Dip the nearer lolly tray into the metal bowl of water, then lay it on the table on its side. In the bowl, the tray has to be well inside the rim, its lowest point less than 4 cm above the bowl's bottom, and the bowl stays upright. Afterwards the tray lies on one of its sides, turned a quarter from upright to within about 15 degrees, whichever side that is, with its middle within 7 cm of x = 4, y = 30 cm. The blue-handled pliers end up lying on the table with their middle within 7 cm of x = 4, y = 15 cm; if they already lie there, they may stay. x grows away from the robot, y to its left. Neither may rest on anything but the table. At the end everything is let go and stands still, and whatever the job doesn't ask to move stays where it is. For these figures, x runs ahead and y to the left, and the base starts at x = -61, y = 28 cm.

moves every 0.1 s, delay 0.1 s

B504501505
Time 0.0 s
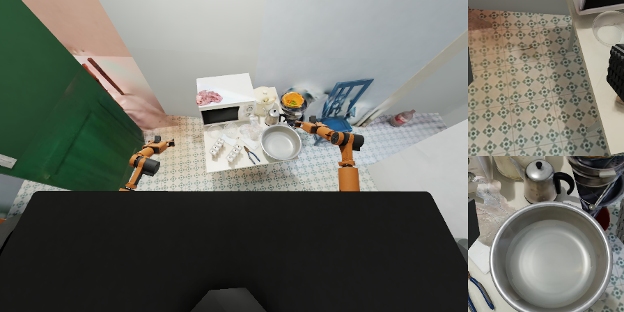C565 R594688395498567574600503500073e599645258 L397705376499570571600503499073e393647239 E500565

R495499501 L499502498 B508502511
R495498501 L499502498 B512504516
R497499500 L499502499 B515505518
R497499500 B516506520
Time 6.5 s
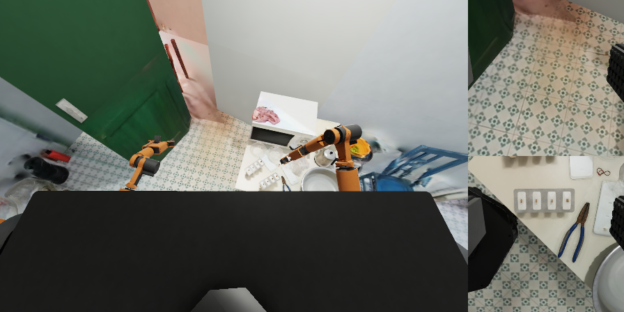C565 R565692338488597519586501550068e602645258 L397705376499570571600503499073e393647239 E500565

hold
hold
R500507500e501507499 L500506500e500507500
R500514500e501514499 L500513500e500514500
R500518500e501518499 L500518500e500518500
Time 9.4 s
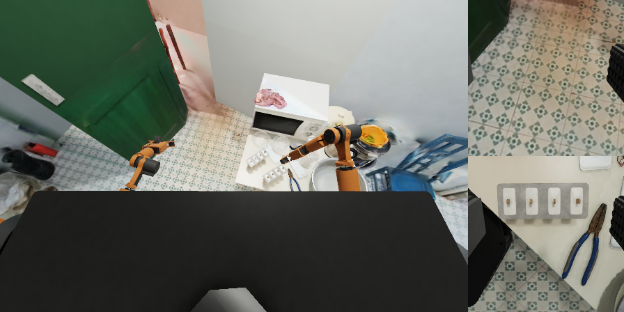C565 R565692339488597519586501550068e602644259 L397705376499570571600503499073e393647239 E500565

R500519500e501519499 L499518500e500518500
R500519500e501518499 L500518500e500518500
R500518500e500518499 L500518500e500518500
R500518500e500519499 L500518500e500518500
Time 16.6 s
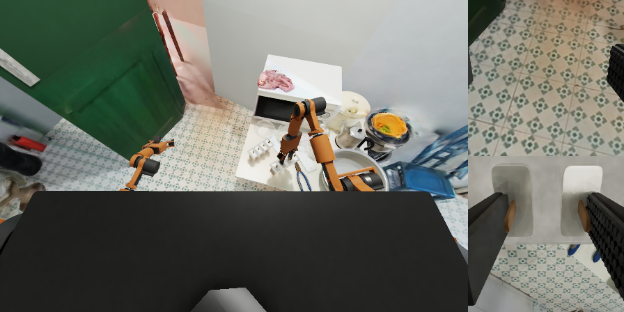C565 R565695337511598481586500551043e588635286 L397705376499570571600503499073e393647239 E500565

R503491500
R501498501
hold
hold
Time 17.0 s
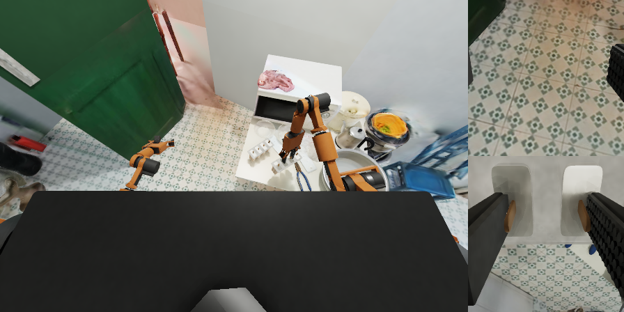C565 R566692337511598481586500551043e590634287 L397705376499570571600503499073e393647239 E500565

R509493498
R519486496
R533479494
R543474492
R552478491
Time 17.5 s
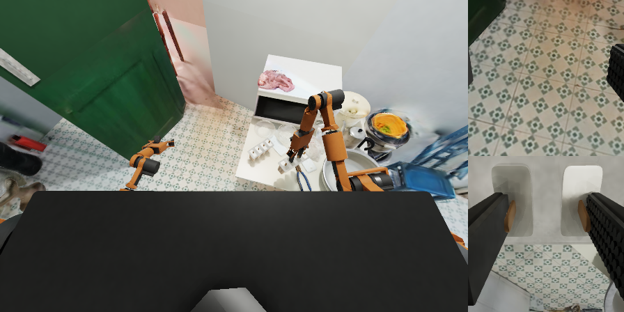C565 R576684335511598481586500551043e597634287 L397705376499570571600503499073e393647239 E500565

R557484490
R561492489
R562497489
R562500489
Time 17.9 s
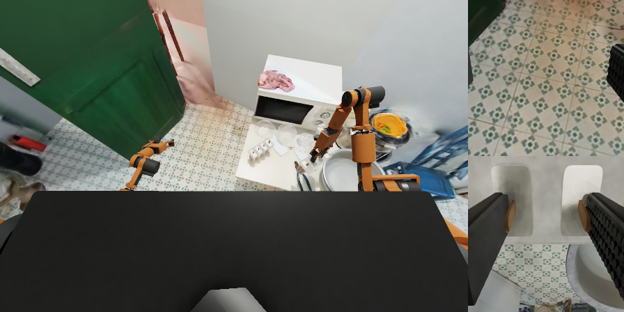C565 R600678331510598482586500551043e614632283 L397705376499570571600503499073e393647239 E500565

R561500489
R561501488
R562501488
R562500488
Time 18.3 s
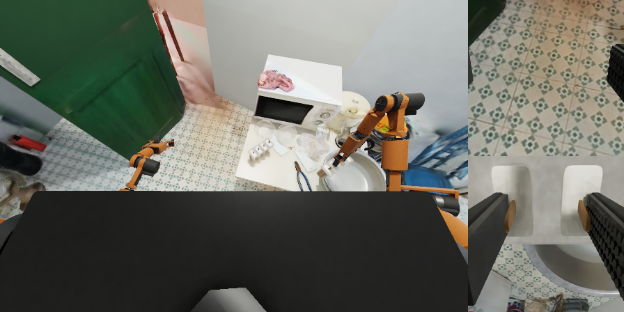C565 R625678327510598482586500552043e631630274 L397705376499570571600503499073e393647239 E500565

R562500488
R561502488
R560504488
R549518491
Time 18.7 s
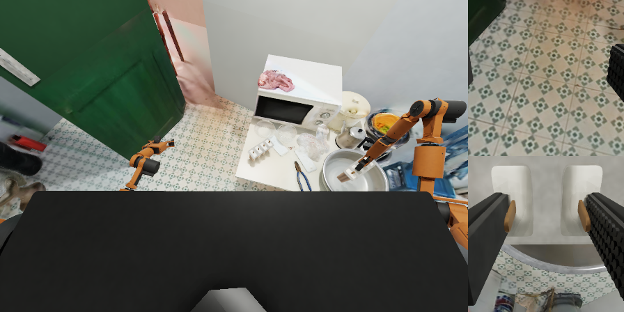C565 R650678321510598482586501552043e644625265 L397705376499570571600503499073e393647239 E500565

R539531493
R520541495
R506547497
R501542499
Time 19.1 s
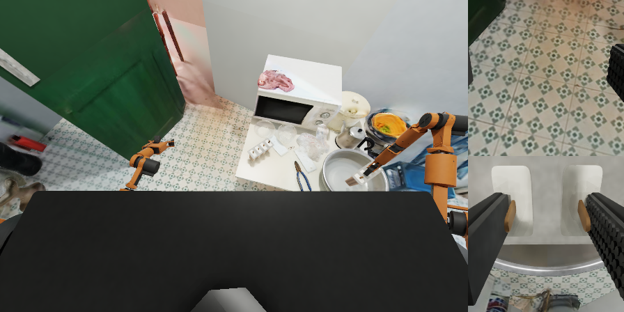C565 R664692319510598482586500550043e648623259 L397705376499570571600503499073e393647239 E500565

R499536499
R499528499
R500522500
R500512500
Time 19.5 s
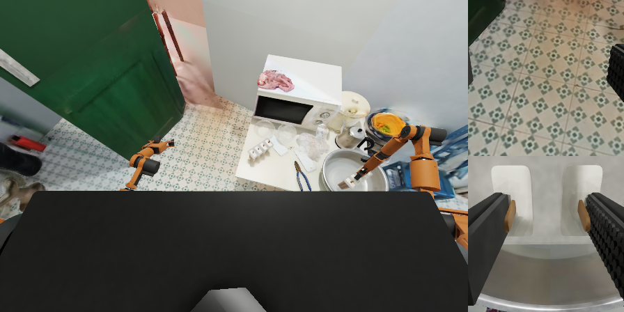C565 R663706319510598482586501551043e645627258 L397705376499570571600503499073e393647239 E500565

R500504500
hold
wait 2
R500489500
R500477500
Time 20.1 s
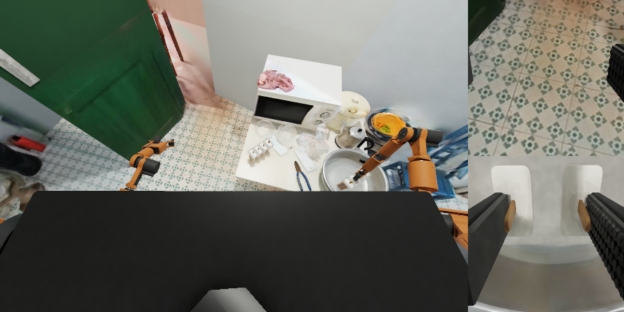C565 R663707319510598481586501551043e645627258 L397705376499570571600503499073e393647239 E500565

R501462500
R500452500
R494448501502500502490
R487448502504500503490
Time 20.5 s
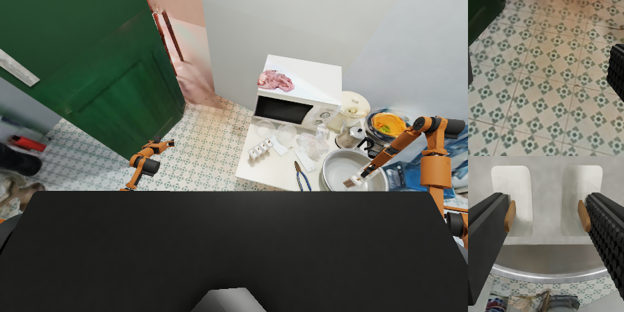C565 R663690319510598482586501551043e648624258 L397705376499570571600503499073e393647239 E500565

R467467504510500506490
R449485506515500509490
R441499504517499511490
R440504505518499511490
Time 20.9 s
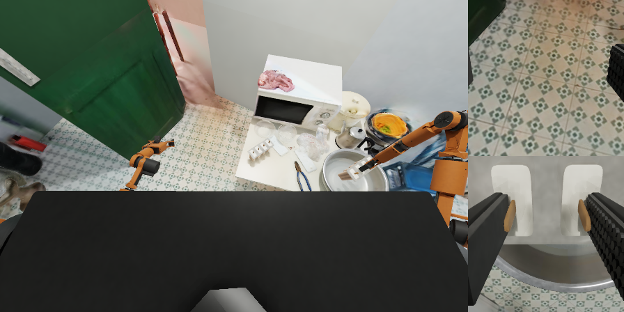C565 R647678322500600499586500551043e647625252 L397705376499570571600503499073e393647239 E500565

R439507504518500511490
R439506505518500512490
R438506505517499512490
R438506505517500511490
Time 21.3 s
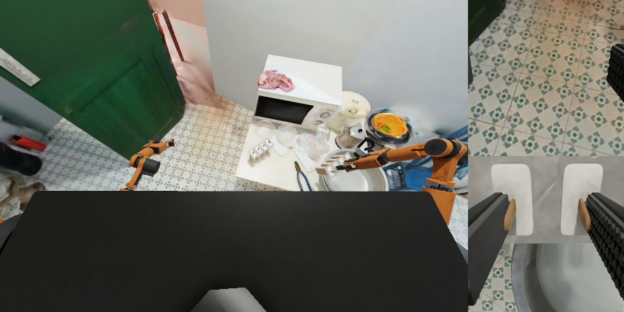C565 R622680325484595525585500552043e635634234 L397705376499570571600503499073e393647239 E500565

R438507505518500512490
R439508504518500512490
R441514504519500513490
R441520504520500514490
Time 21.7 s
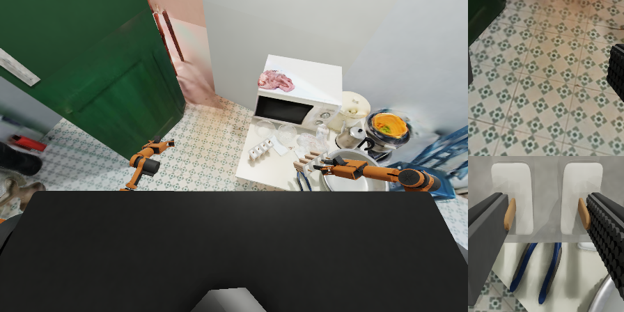C565 R596683328469581550584500554043e617638214 L397705376499570571600503499073e393647239 E500565

R447529503520501514490
R451536503520502514490
R459542503518502515490
R466544502515502515490e466506506
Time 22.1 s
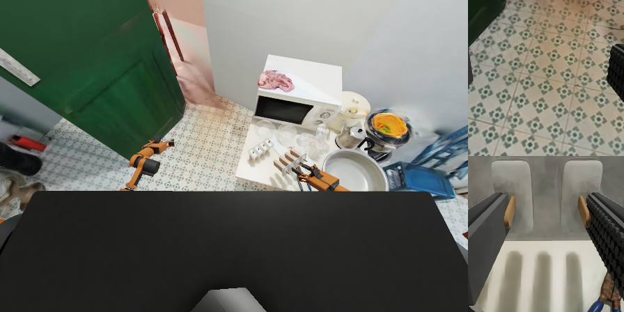C565 R574697329454555570583498556043e598637197 L397705376499570571600503499073e393647239 E500565

R480525503510503510490e476506510
R487525504507502507490
R486539503507500505490
R491542503504501505490
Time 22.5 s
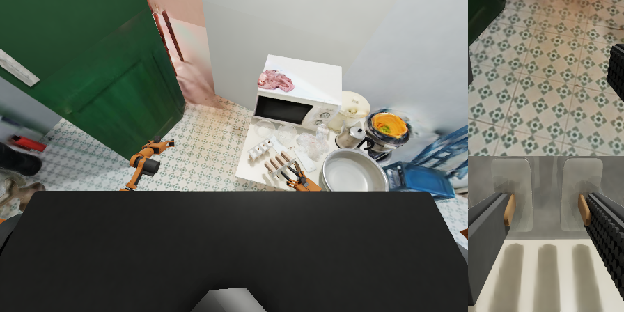C565 R566712329450538578584499554043e588639202 L397705376499570571600503499073e393647239 E500565

R496537503501501503490
R499529503
R500520503
R500514502
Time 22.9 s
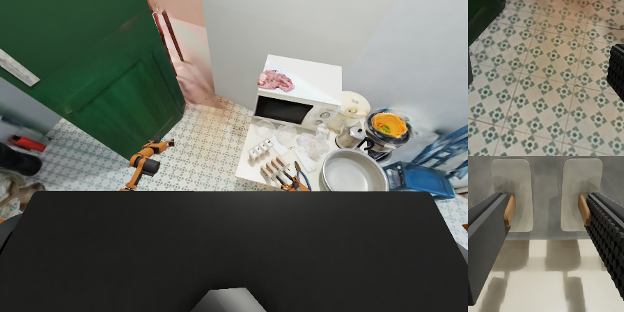C565 R564727329450535579584501554043e585643213 L397705376499570571600503499073e393647239 E500565

R500511501
R499505501
hold
hold
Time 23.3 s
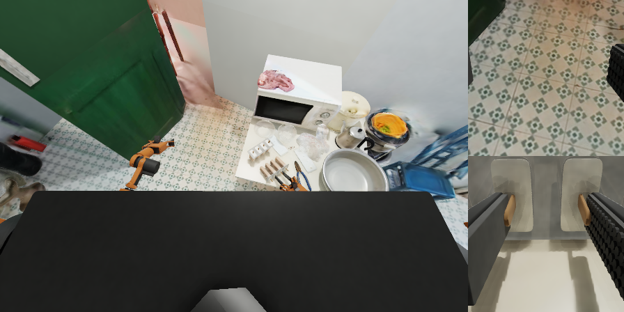C565 R564730330449535579584501554043e585644216 L397705376499570571600503499073e393647239 E500565

hold
R501501500500500500519
R500501500500500500519
R500500501500500500517
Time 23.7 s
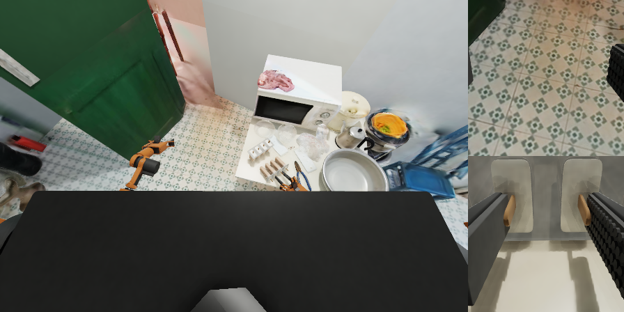C565 R563730330449534579584501554050e585644216 L397705376499570571600503499073e393647239 E500565

R500501500500500500505
hold
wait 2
R504497493
R509494486
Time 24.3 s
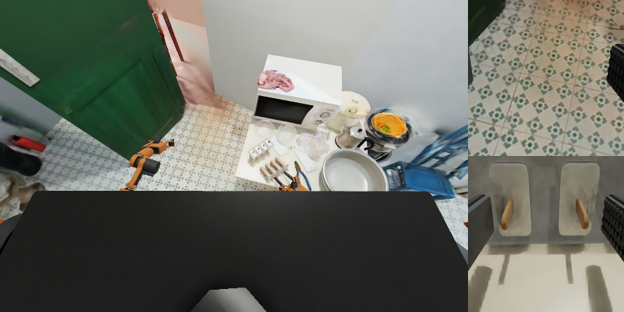C565 R564729330449534579584500554060e585644215 L397705376499570571600503499073e393647239 E500565

R513489480
R514484477499500499500
R512471480496500497500
R509461483494500496500
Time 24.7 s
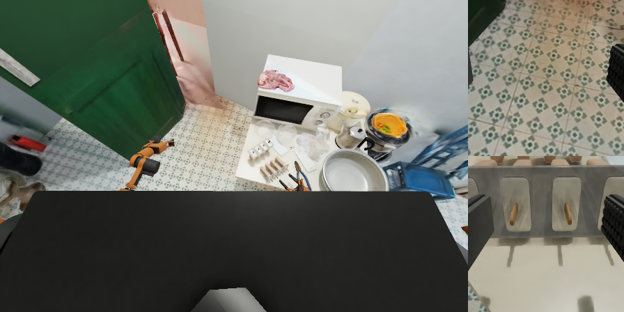C565 R569722323450535579585501553060e587641206 L397705376499570571600503499073e393647239 E500565

R507463485494499495500
R506467487495499495500
R505476491497500496500
R503484493497500497500
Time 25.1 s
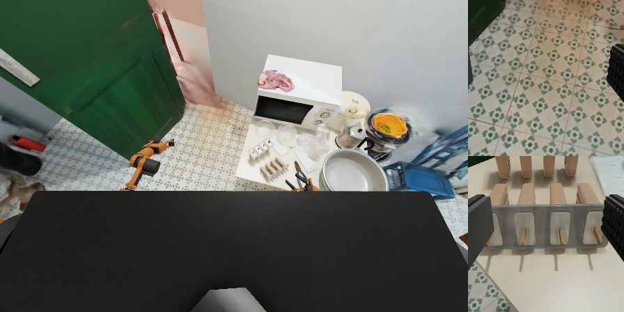C565 R572706318452544576585501553060e592634191 L397705376499570571600503499073e393647239 E500565

R502492497
R501499499
hold
hold
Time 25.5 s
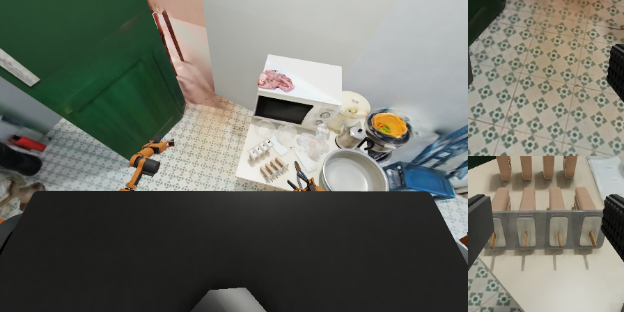C565 R573703317453546575585500553060e594632187 L397705376499570571600503499073e393647239 E500565

hold
hold
hold
hold
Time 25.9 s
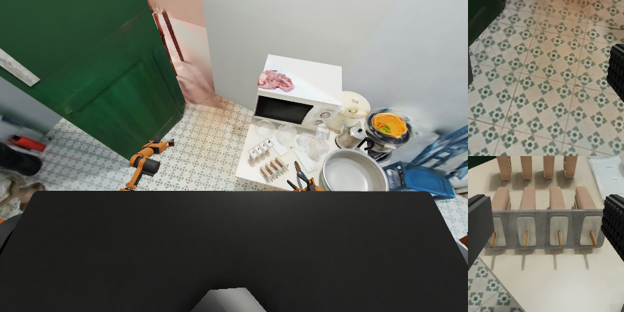C565 R573703317453546575585500553060e594632187 L397705376499570571600503499073e393647239 E500565

hold
hold
hold
hold
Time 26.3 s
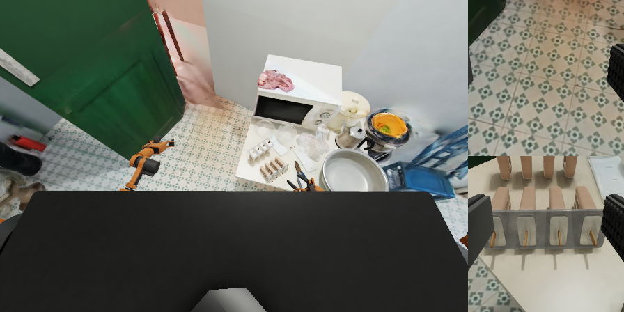C565 R573703317453546575585500553060e594632187 L397705376499570571600503499073e393647239 E500565

hold
hold
hold
hold
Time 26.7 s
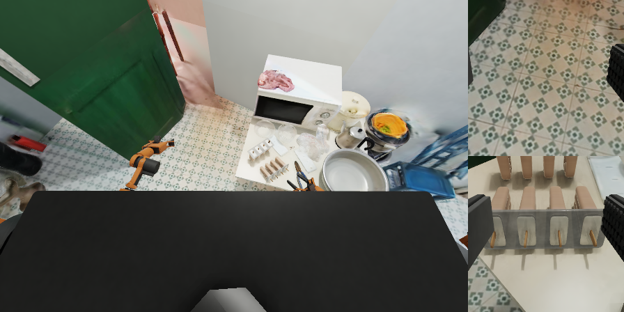C565 R573703317453546575585500553060e594632187 L397705376499570571600503499073e393647239 E500565

done
